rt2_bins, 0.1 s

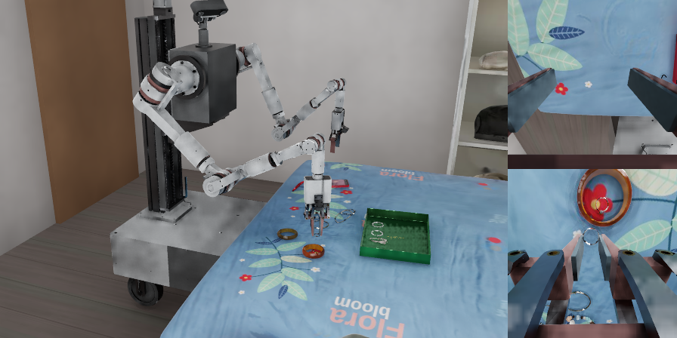R 635 -358 82, 2 0 -100, -92 -40 -2, 18. L 511 412 120, -5 2 -100, -1 -100 -2, 78. Base. Head -26 50. Camera 1027 -1927 888, -34 87 -34, 93 37 0

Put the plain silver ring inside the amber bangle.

0 132 112 128 128 128 126 217 128 128 128 128 128 128 0 128 128 128 128 128
